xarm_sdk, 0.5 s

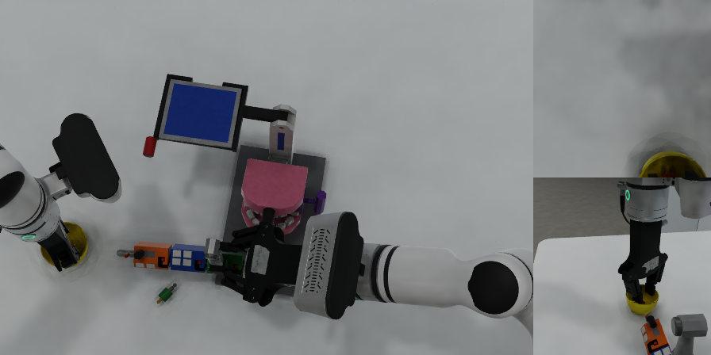R 309 69 119, 18 82 -54, 98 -18 6, 16. L 343 273 40, 6 1 -100, -87 -49 -6, 20. Camera 91 13 1029, 33 1 -94, 3 -100 0
right.set_servo_cartesian([308.8, 69.0, 118.9, 173.9, -56.8, 84.8])
right.set_gripper_position(215)
left.set_servo_cartesian([343.1, 273.3, 39.6, -176.6, -1.1, -60.3])
left.set_gripper_position(268)

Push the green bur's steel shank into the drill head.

right.set_servo_cartesian([308.9, 69.0, 118.9, 173.9, -56.8, 84.9])
right.set_gripper_position(0)
left.set_servo_cartesian([336.4, 268.5, 63.5, -176.4, -1.2, -59.9])
left.set_gripper_position(234)
